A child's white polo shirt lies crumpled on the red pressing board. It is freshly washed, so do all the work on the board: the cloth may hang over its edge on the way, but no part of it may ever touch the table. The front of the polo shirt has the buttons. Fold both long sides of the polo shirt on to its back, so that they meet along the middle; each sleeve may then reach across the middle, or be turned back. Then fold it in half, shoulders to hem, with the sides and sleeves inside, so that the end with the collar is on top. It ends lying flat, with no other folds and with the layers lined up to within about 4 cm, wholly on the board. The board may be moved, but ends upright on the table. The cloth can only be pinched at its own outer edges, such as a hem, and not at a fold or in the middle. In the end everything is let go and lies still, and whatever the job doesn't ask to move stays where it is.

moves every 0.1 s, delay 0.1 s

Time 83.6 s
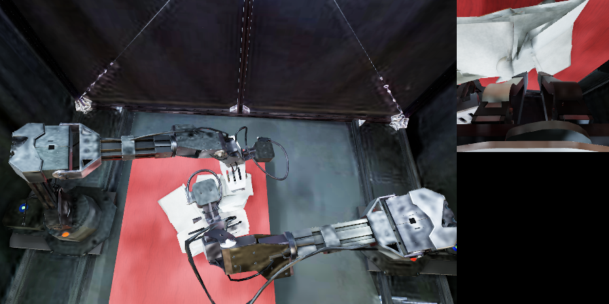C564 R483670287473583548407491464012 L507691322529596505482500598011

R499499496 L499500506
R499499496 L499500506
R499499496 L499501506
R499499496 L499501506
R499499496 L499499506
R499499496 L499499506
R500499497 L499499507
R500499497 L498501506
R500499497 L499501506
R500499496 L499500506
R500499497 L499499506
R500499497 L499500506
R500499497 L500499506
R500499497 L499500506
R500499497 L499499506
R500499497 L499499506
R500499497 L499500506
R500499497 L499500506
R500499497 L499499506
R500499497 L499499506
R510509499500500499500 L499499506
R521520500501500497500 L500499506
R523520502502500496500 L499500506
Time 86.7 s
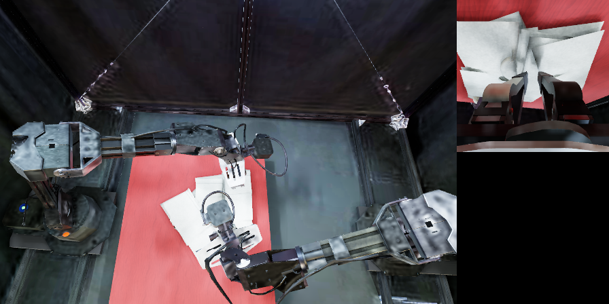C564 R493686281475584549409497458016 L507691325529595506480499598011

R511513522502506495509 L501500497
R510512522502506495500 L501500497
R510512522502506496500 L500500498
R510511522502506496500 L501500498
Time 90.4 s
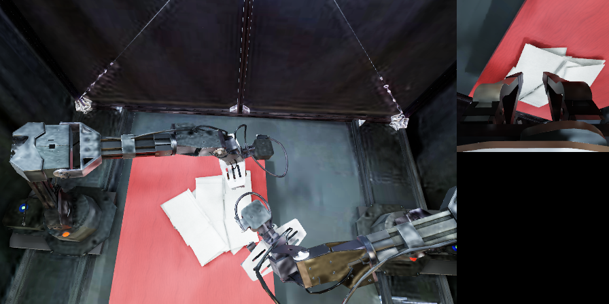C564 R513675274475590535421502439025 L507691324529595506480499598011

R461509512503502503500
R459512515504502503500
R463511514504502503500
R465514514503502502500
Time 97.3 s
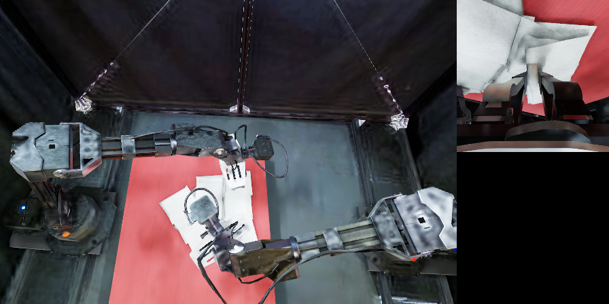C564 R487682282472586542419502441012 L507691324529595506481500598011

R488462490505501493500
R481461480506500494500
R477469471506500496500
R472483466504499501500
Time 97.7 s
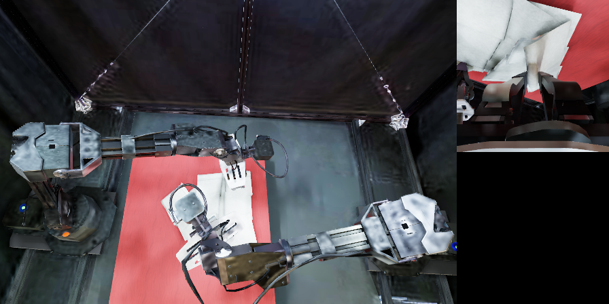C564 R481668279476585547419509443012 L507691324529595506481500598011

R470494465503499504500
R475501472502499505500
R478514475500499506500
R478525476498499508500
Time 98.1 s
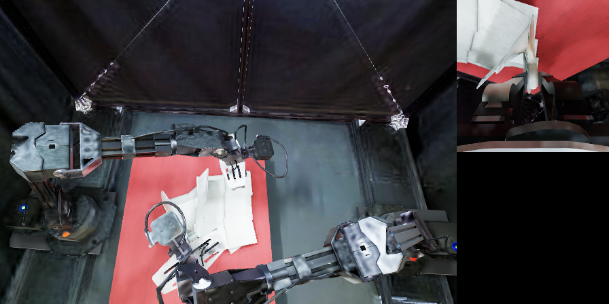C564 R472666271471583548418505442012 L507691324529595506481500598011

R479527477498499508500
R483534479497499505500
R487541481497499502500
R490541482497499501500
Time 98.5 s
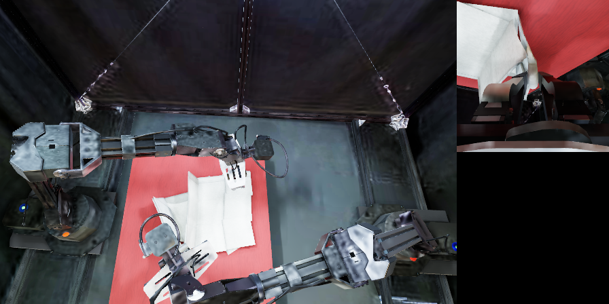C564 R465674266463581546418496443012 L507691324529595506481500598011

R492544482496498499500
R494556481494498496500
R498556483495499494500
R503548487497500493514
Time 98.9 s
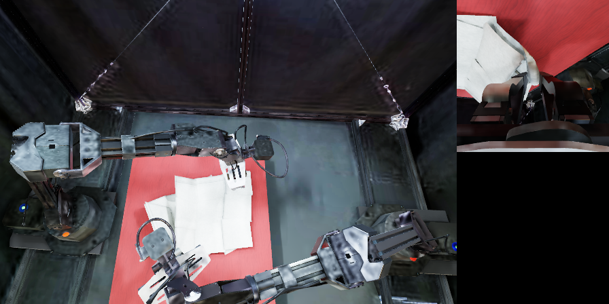C564 R461684263461583541419491442011 L507691324529595506481500598011

R503521493499500497511
R503513495499500498505
R503511495
R502508496
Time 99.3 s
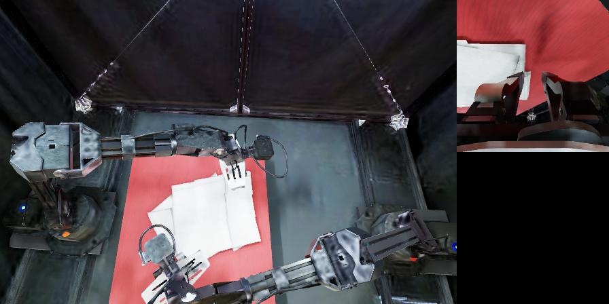C564 R461687262462583540419492442022 L507691324529595506481500598011

R502508495
R502508496
R502506497
R500491495500500503500
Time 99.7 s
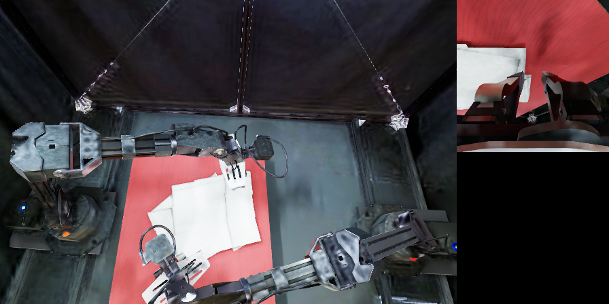C564 R461689262463584540419492442022 L507691324529595506481500598011

R498475495499500507500
R496460495499500510500
R494447496498500512500
R496458498499500509500
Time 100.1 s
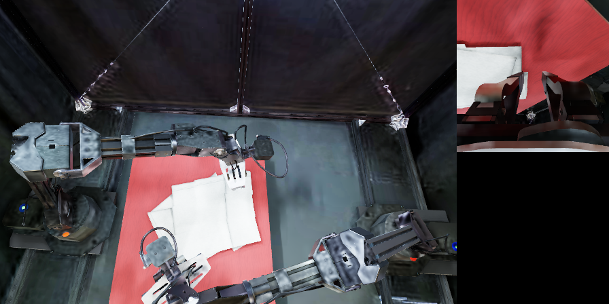C564 R461683260458582540419487442022 L507691324529595506481500598011

R497472499499500506500
R497480501499500504500
R497480500499500504500
R498481500499500504500
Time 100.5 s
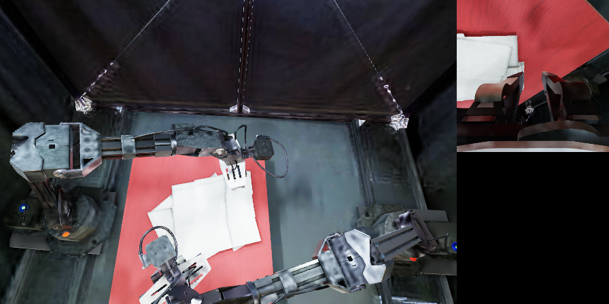C564 R460680260456581540419485443022 L507691324529595506481500598011

R498484500499500504500
R498486500500500503500
R499491501
R500497500
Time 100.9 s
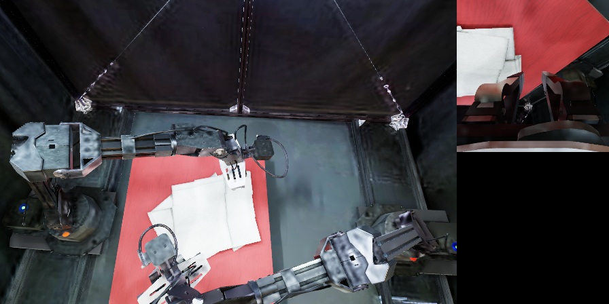C564 R460676260454580540420482443022 L507691324529595506481500598011

hold
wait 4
R512496504498506497500 L500499500500501500516
R524494508496513494500 L500499500500501500516
R532490512494519493500 L500499500500501500512
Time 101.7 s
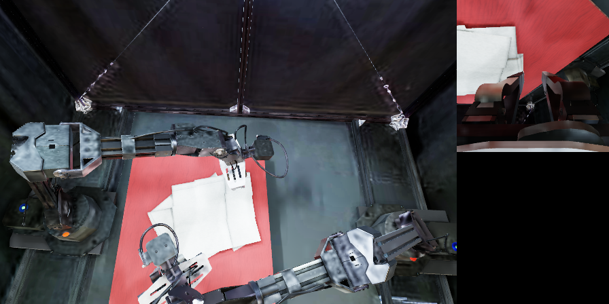C564 R463675261459581541416484448022 L507691324529595506481500598024

R535489514493520493500
R535489514492520494500
R535492517493521493500
R532496519493520493500 L499486507
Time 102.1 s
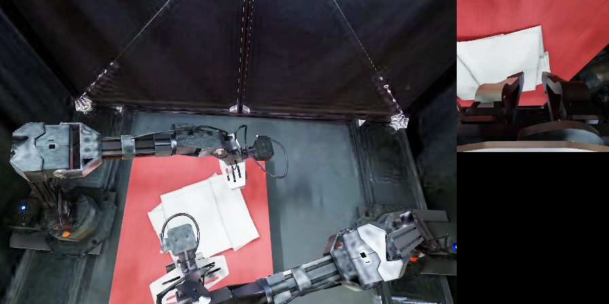C564 R475671263474587542406485470022 L507691323529596506481500598025

R530499521493519493500 L497472513
R524500518494515495500 L497470514
R526501519495516495500 L489473507501499496500
R530503520494519495500 L480478499501499493500
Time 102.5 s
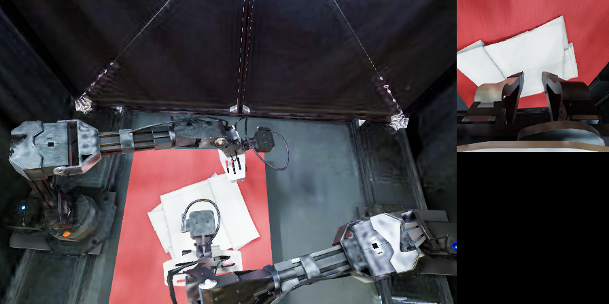C564 R484669267486591539401489490022 L505684328529596506481500598025

R531505521495519495500 L469486493501499492500
R529505522496517496500 L461494491502499493500
R527505521497516496500 L459498490502500494500
R527507520497516496500 L459500489502500494500
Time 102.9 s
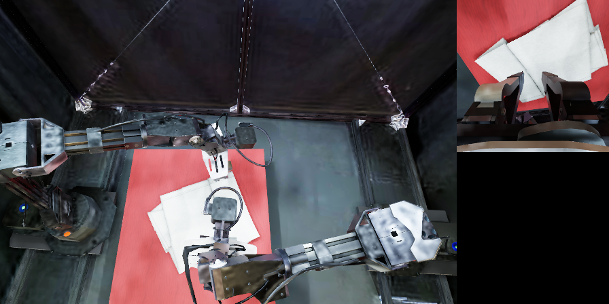C564 R494668273495593536401491511022 L494680325537593508481500598025

R527507521497516496500 L458502488501500494500
R526508521496515496500 L460503488501499494500
R527508523496516496500 L461505487501499494500
R527508523496517496500 L461508484501499494500
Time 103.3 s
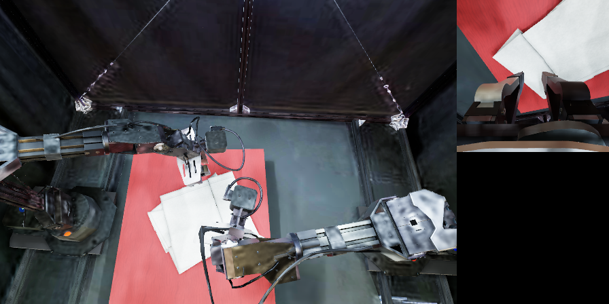C564 R502669278503595532404493528022 L481680322544589509480500598025

R526508521497516496500 L463510484501499494500
R524510521496516496500 L463512483501500495500
R524511521496516496500 L463514481501500495500
R522510520496515497500 L464515481501500495500
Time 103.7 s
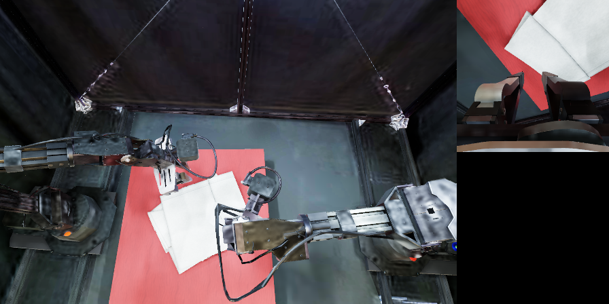C564 R510669284509596527411496545022 L468681317552585511479500598025

R522510524496518497500 L478512486
R523511527495521497500 L489511491
R519512530496523497500 L496509494
R515513532496523497500 L498509496
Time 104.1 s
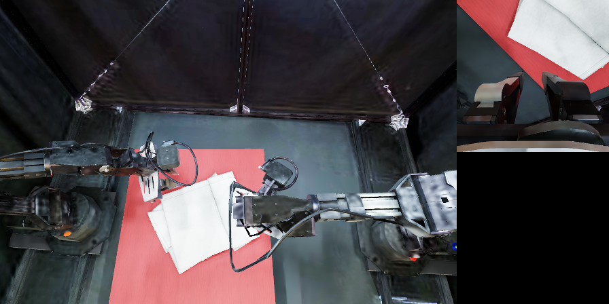C564 R516670292514597521423497564022 L462682315555582513479499598025

R512515531497523498500 L498508496
R511515531498524498500 L498508496
R510515531498524498500 L498507497
R510516531497523498500 L499505498
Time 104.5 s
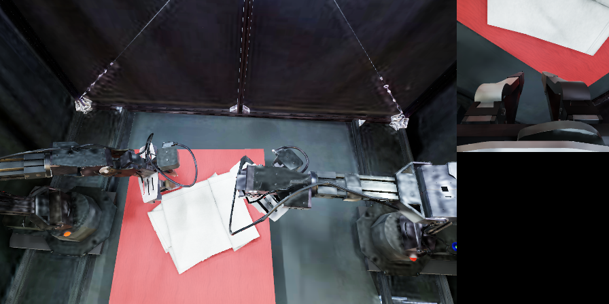C564 R519672304517598514445497584022 L462684314554583512479500598025

R509518530497522497500 L499503499
R508519526498519497500
R507520522498516496500
R505517513498510496500
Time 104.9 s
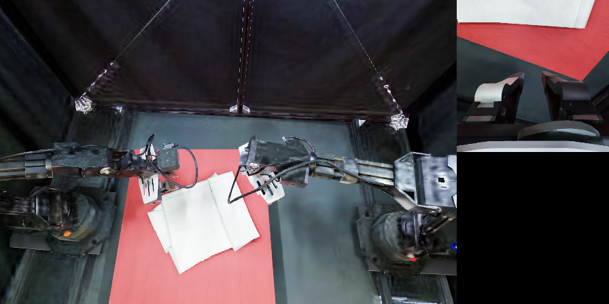C564 R521673312518598510463497593022 L462684314554583511479500598025

R505517510497509496500
R503516510498509497500
R504516511498509497500
R504515511498508497500
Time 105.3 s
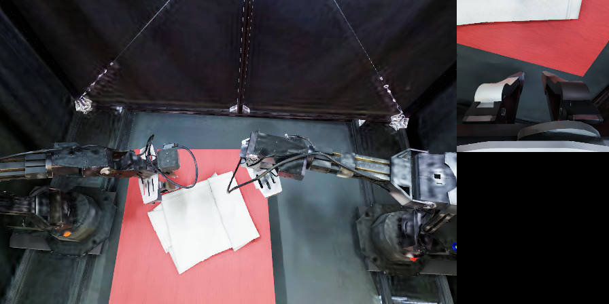C564 R522675315518598508470497595022 L462684314554583511479500598025

R504515510497508496500
R503515510498508496500
R503515510498508497500
R503512507498506497500
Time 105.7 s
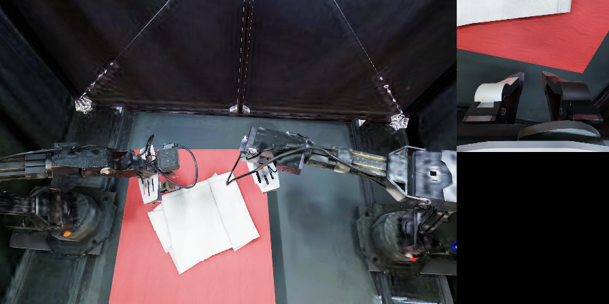C564 R522676317519598507476498597022 L462684314554583511479500598025

R503511505498504497500
R502511503498503497500
R502512502498502497500
R502511502498502497500
R502511502498502497500
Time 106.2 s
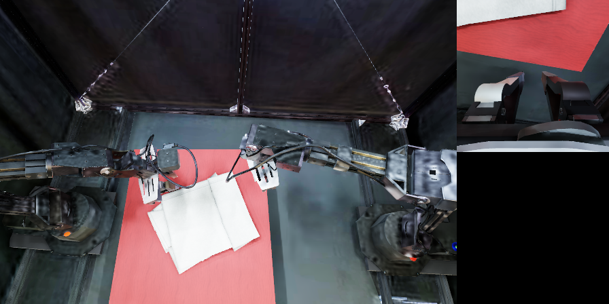C564 R522677318519598506478499598022 L462684314554583511479500598025

R502508502498502497500
R502505501
R501502500
hold
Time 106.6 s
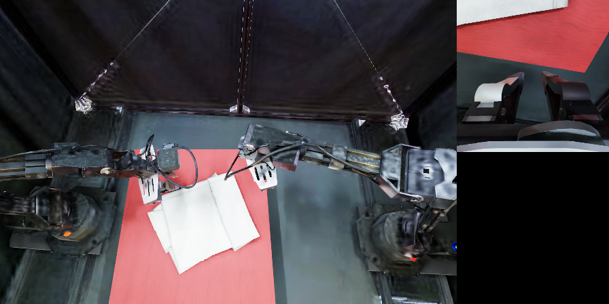C564 R523679319522598504480500598022 L462684314554583511479500598025

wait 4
R484501501501497502500 L496500496500497500500
R470504501502494504500 L493500492500495500500
R464505502503492504500 L491500489501495500500
R461506500503491504500 L491501488501495501500
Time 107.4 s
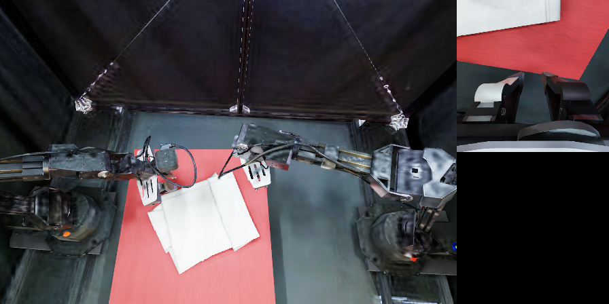C564 R515680320518598506477498597022 L460684312553583514473501596025

R459507499503490505500 L491502490501495501500
R462507499502490505500 L491502491501496501500
R462509499502493503500 L493504493
R463508499501495502500 L494506495501499501500
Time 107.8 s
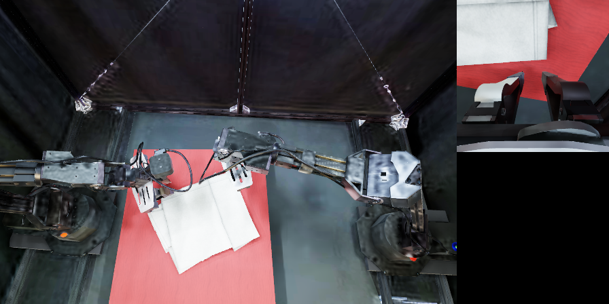C564 R502683321513599510469495595022 L457685309552583518467500594025

R468507498501497501500 L495507496
R475505497501497501500 L497505497
R483507497 L498509497
R490509497 L499512498
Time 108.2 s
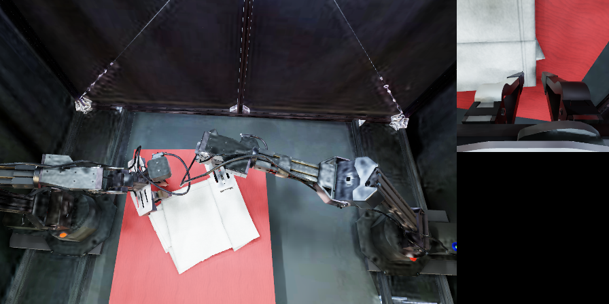C564 R493687322512599511467494594022 L456687309552584519466500594025

R493509498 L499513498
R495507498 L499512498
R495506498 L499510498
R496503498 L500507498
